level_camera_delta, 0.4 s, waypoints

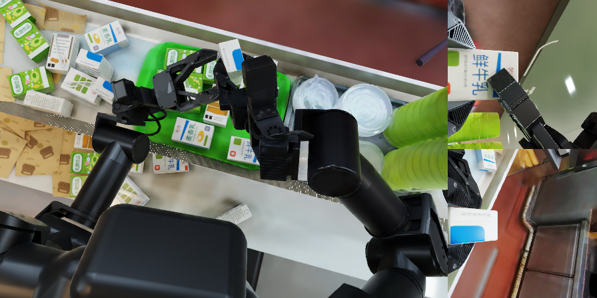R 19 715 265, -24 57 79, 96 6 26, 38. L 3 759 268, 89 -40 24, 27 2 -96, 61. Camera 1144, 0 99 13, 100 0 0

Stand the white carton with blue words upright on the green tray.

R499497502501499493489 L503496500500499494489
